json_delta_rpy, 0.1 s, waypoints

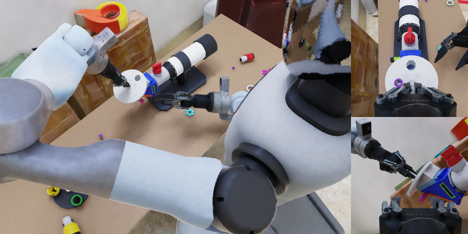R 412 5 621, 75 66 5, 53 -55 -65, 65. L 508 52 655, 0 -41 -91, -99 11 -5, 10. Camera -15 357 1415, 36 -37 -86, -72 -70 0

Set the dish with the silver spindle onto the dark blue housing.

{"right": {"position": {"x": 0.2, "y": -0.9, "z": 0.1}, "rotation": {"roll": -0.1, "pitch": -0.1, "yaw": 0.1}}, "left": {"position": {"x": -0.6, "y": -8.2, "z": -0.1}, "rotation": {"roll": 0.5, "pitch": -0.6, "yaw": 0.1}, "grip": 0.00}}
